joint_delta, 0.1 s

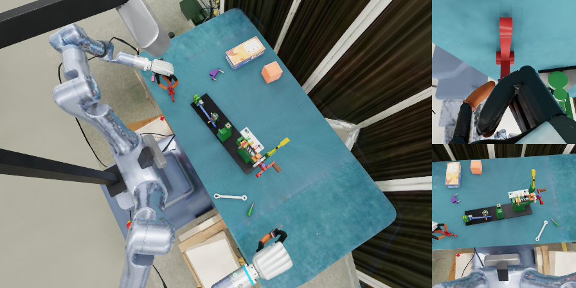R joints -43 -98 99 -106 161 31 86, 306 -428 276, 45 69 -56, 83 -10 54, 17, tips -34 96 111, -58 112 138, -43 77 79, -57 76 66, -73 78 56. L joints -9 -72 -9 -58 130 64 -51, 257 358 55, -23 -75 -62, 96 -29 0, 26, tips 13 94 119, 35 123 141, 30 83 80, 44 81 69, 59 84 56. Camera 197 -224 1051, 12 20 -97, 87 -50 0

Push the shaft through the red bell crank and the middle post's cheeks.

R500500500500500500500483t500500500i500500500 L501499500499500499502474t499501498i500496499
